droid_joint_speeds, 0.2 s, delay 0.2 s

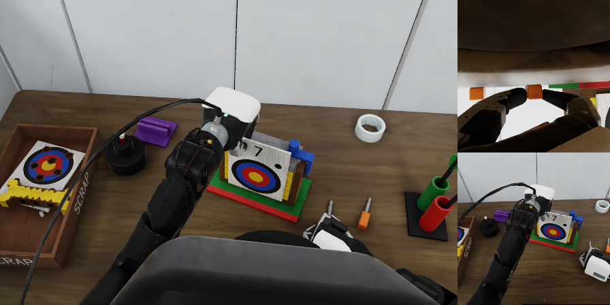R joints -19 -47 58 -4 -122 12 -16, 425 -174 13, 90 -6 -44, 9 100 4, 16, tips -5 125 180, -4 159 176, -14 122 115, -33 124 111, -52 128 109. L joints -35 -2 -13 -11 82 12 -69, 514 7 174, 15 -21 -97, 90 -38 22, 4, tips 9 133 173, 7 155 172, 17 123 114, 36 124 110, 55 128 108. Camera -3 21 815, 61 2 -79, 4 -100 0

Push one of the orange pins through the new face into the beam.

[0.03, 0.02, -0.07, -0.01, -0.02, -0.05, -0.02, 0.98, 0.000, 0.000, 0.000, 0.000, 0.000, 0.000, 0.000, 0.000, 0.000, 0.000, 0.000, 0.000, 0.000, 0.000, 0.000, 0.00, 0.00, 0.00, 0.00, 0.00, 0.00, 0.00, 1.00, 0.000, 0.000, 0.000, 0.000, 0.000, 0.000, 0.000, 0.000, 0.000, 0.000, 0.000, 0.000, 0.000, 0.000, 0.000]
